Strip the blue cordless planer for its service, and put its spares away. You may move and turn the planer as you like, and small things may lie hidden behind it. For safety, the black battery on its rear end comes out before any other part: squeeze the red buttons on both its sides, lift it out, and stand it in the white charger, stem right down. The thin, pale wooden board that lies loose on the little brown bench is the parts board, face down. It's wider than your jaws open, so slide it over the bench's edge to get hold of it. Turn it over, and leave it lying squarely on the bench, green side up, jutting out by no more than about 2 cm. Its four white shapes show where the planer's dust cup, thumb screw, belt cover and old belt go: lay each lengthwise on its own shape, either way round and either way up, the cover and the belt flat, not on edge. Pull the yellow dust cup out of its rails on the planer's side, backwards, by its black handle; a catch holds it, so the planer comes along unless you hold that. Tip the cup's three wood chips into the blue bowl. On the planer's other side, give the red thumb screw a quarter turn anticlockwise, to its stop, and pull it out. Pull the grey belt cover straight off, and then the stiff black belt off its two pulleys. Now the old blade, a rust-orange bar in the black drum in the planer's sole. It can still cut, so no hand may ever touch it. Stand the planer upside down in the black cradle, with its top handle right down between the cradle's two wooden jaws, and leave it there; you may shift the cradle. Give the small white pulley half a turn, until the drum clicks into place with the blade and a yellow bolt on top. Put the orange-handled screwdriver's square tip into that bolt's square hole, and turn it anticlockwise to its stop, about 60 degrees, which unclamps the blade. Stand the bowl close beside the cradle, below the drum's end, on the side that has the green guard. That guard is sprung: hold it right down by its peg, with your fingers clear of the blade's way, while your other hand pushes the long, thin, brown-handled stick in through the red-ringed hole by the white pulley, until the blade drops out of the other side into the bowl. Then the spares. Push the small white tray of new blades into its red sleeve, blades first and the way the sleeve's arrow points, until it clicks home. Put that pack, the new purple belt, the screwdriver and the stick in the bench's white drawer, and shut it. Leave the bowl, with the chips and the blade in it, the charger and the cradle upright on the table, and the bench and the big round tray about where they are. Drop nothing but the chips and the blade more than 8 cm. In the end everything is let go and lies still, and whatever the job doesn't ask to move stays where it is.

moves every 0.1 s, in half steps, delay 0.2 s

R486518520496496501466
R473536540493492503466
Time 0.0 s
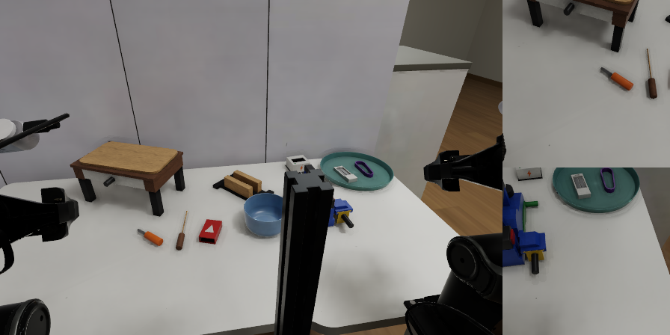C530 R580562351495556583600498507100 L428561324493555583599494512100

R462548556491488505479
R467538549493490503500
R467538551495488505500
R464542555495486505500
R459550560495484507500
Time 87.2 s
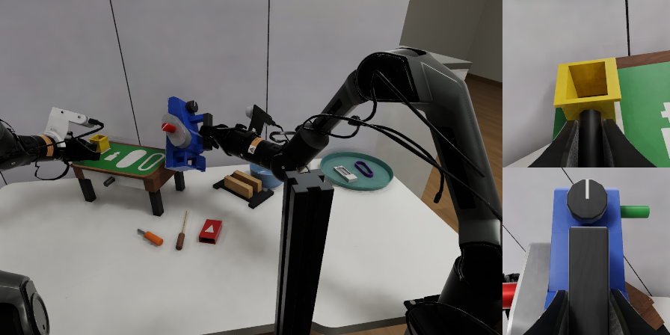C530 R470571414420494559545559567020 L392589428520542588595514472013

R502504500
R500504500
R500504500
R500504500
hold
L500500500500500502518
L500500500500500502518
L500502500500500500514
hold
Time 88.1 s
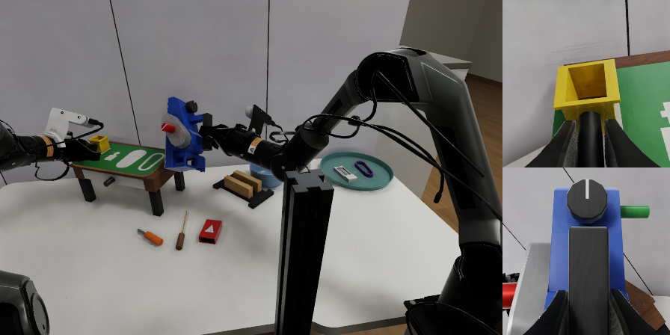C530 R470571414419494559545559567020 L392589428520542588595514472022

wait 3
L497480481
L494458464
L494440454500500502500
L498430455501502506500
L521442461502506521500
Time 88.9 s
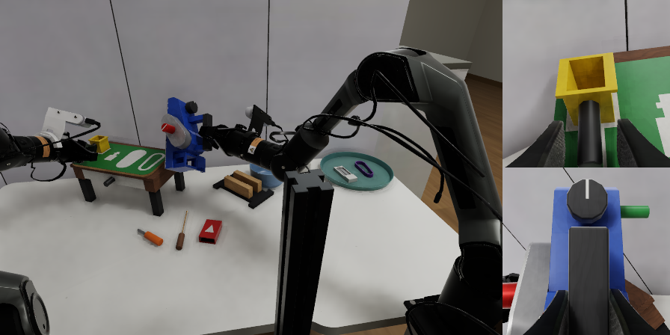C530 R470571414419495559545559567020 L391587425520543588595513473029

L542456467504508533500
L558468471505510543512
L565470477506512548512
L565468479506512548507
L565468479504510547500
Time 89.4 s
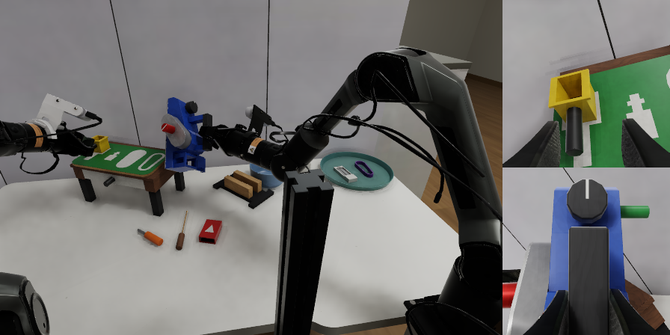C530 R470571414419495559545559567020 L397578417517544588590529468038

L565468479504510547500
L567468479504510549500
L567470479504512547500
L567470477502512547500
L567470477502514547500
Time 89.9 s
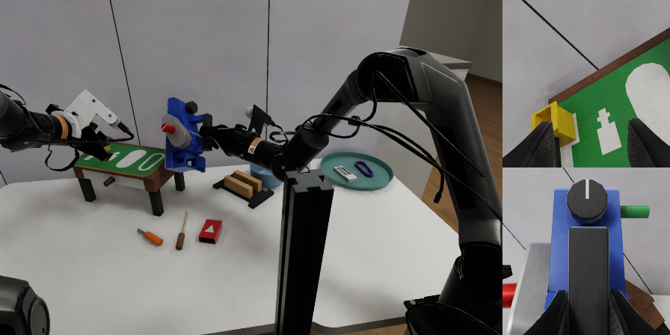C530 R470571414419495559545559567020 L412573413510546588573557462041

L565470475502514547500
L565470475500516547500
L566468473498516544500
L566468473497518542500
L566468473495520542500
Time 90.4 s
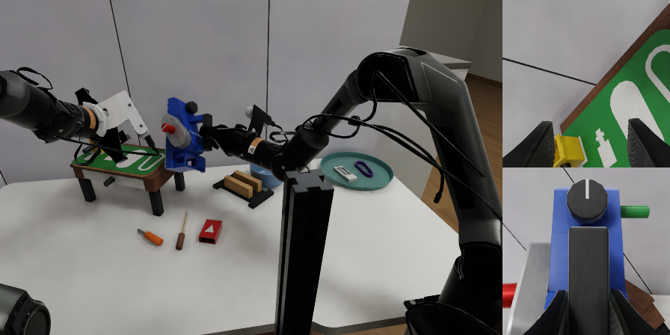C530 R470571414419495559545559567020 L426568408506548588546577455041

L565470475493524541500
L560470480491524539500
L541472487496518526500
L538476490494518521500
L538480490493518517500
